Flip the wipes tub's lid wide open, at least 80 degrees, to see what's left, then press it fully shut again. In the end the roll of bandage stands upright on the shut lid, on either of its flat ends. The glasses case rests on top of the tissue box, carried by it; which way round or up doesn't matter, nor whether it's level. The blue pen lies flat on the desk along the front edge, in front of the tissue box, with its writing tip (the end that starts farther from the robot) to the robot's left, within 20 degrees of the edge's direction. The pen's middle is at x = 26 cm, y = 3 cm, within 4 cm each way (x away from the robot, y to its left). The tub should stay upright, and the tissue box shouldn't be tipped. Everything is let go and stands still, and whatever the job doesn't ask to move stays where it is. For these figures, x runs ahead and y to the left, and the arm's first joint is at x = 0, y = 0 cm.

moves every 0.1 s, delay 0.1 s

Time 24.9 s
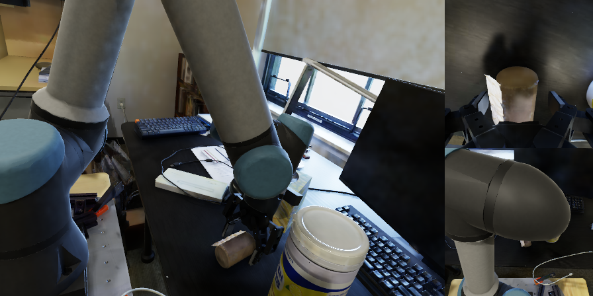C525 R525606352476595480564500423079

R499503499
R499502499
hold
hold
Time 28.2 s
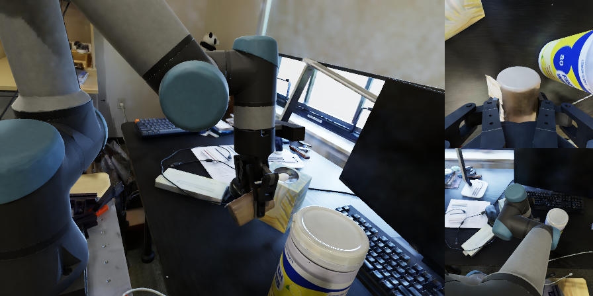C525 R527574350519597484532478408039

R516440481501517471490
R516440480501517471490
R517441480501518471490
R517441479501518471490
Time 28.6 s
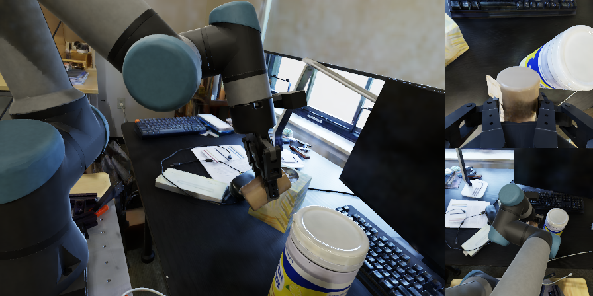C525 R531560346539590480513473404039

R517446478501517471490
R517451478501517471490
R517461479501516473490
R516469480501514475490
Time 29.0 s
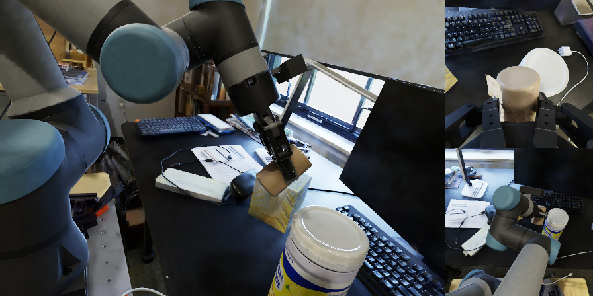C525 R535547341555579474493473404039

R515476481501513477490
R511484486501510484490
R511490485501509484490
R511494485501509485490
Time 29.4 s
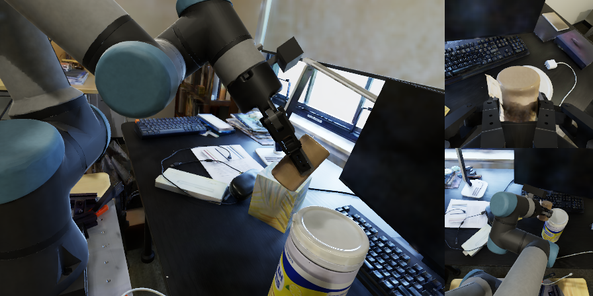C525 R539541337566568468478477405039

R512496483501510484490
R514497482501511482490
R514499481501511482490
R515500481501511481490
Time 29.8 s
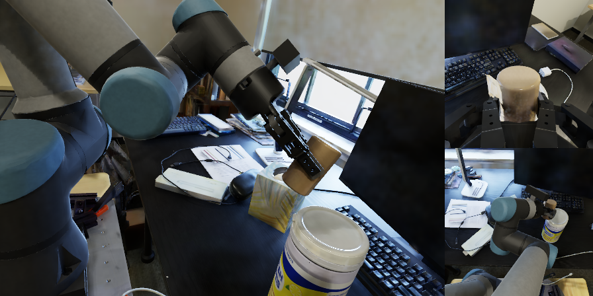C525 R542540333571560464469481407039

R515500481501511481490
R514501481501511481490
R514501482501511482490
R511501485501509485490
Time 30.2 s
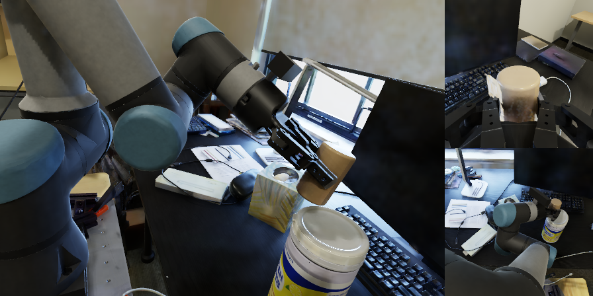C525 R546540328576548456457488411039

R510502486500508487490
R509503488500507489490
R509504489500506490490
R508504490500506490490
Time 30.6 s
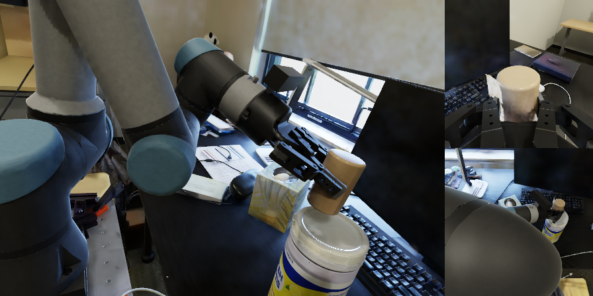C525 R549541325578539451449493414039

R507504491501505491490
R506504493501504493490
R505505495501503495490
R504506496500502496490
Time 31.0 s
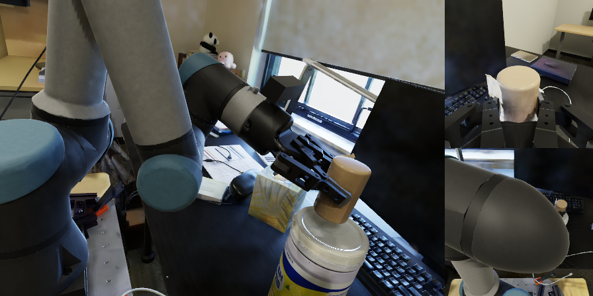C525 R550543323578534448445497416039

R504506497
R503506497
R503505498
R503505498
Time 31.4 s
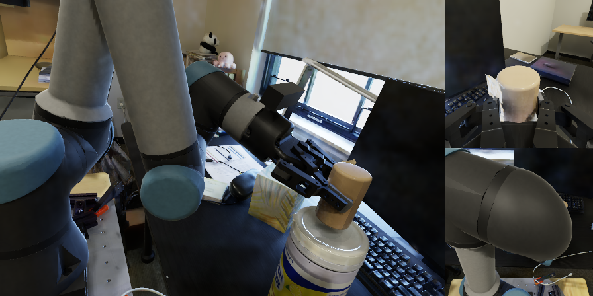C525 R551544322578532447444499417039

R503504498500500498490
R502504498
R502503499
R502503499
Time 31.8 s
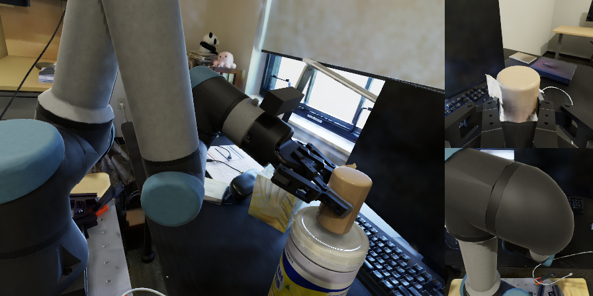C525 R551546321579531447444499417039

R502502499
R501502500
R501502500
R501503500
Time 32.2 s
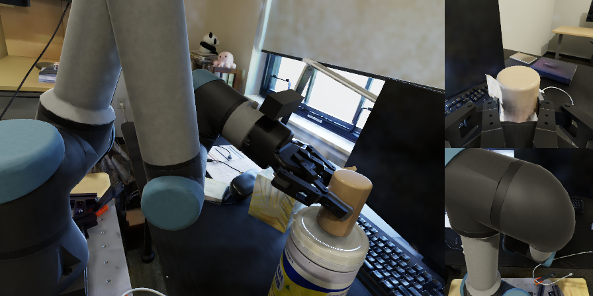C525 R551546321579531447444499417039

R501503500
R501503500
R501503500
R501504500
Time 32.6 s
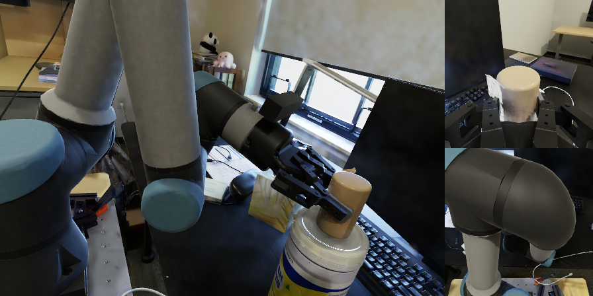C525 R552547321579531447444500417039

R501503501
R500503501
R500501501
hold
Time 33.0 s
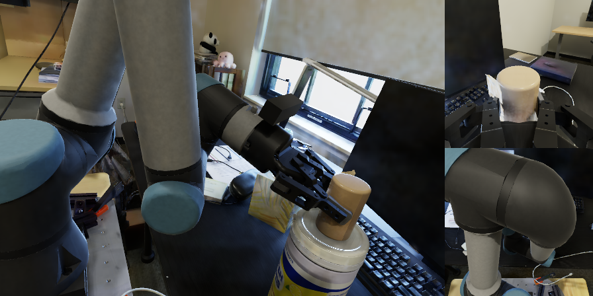C525 R552548321579531447444500417039

hold
hold
R500500501500501500540
R500500501500501500540
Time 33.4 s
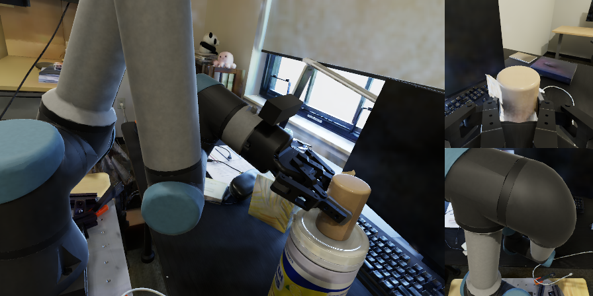C525 R552548321579531447444500417039

R501500500500500500540
R501500500500500500540
R501500500500500500540
R501500500500500500527
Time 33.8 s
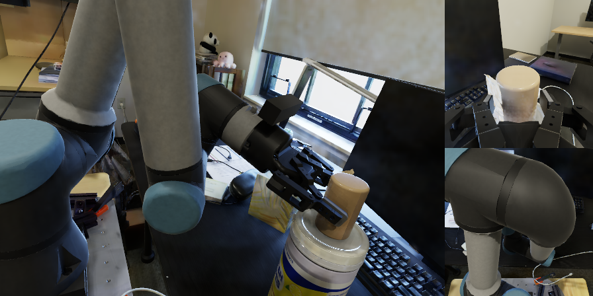C525 R552548321579531446444500417065

R501500500500500500513
R500500500500500500505
hold
hold
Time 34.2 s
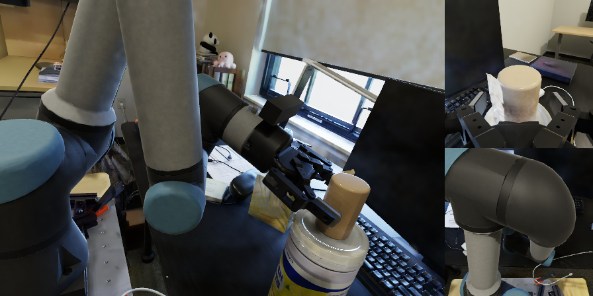C525 R552548321578531446444499417084

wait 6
R486488510500497503500
R472477519500495506500
R463467529499492509500
R459462536498490511500
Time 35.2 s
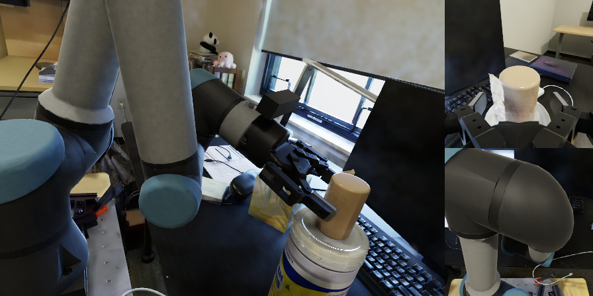C525 R550547322579532447445499417085

R464462540498487515500
R471464543497485517500
R478466544497483520500
R483468545497482521500
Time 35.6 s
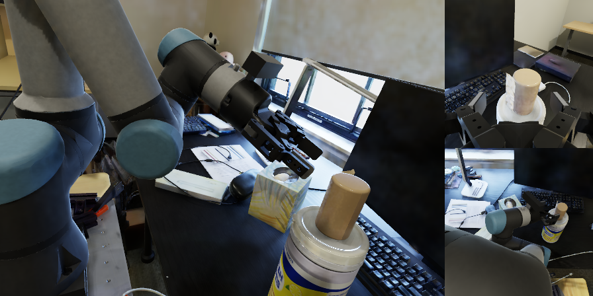C525 R541537332579541455454491411085

R486468545497481521500
R488468546497481522500
R491474535497485516500
R493481524498490511500
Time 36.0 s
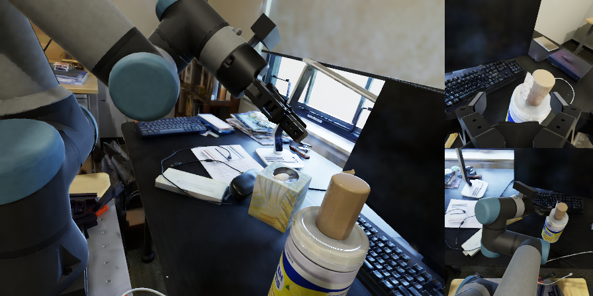C525 R538530343577554466471482406085

R495488514499494506500
R497493507499497503500
R499495503
R500496502
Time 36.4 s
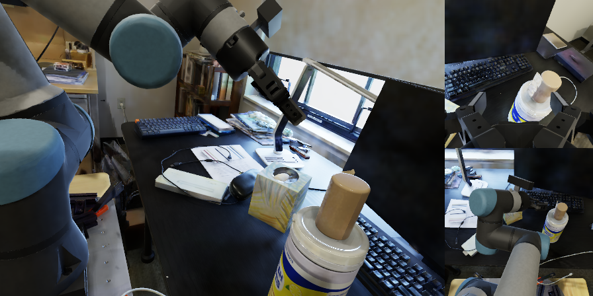C525 R536527347575559470479479405085

R500497501
R500498500
hold
hold
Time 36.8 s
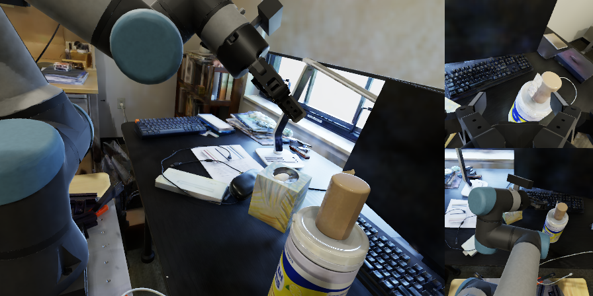C525 R536526348575560470479478405085

R504502504500498502500
R515509519499493508500
R528520542497485517500
R541534569494476527500
R549551597492467537500
